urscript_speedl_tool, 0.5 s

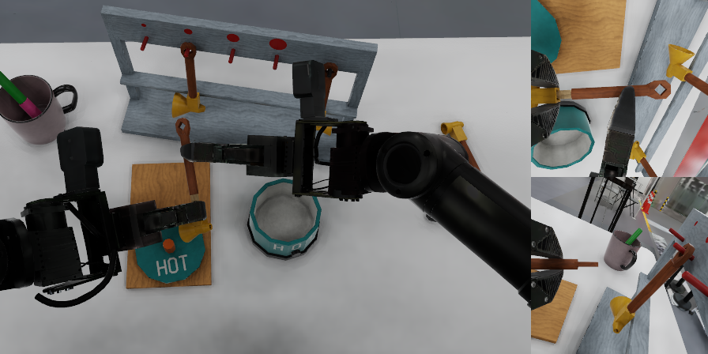R -88 747 375, -86 44 26, 51 77 38, 13. L -78 775 292, 53 73 44, 82 -57 -5, 18. Camera 865, 3 91 41, 100 -3 0

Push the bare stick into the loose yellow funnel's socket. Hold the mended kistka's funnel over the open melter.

speedl(in_tool([-0.019, 0.001, -0.005, 0.00, 0.00, 0.00]), a=5) # right
rq_move(255) # right
speedl(in_tool([-0.003, 0.001, 0.001, 0.00, 0.00, 0.00]), a=5) # left
rq_move(255) # left
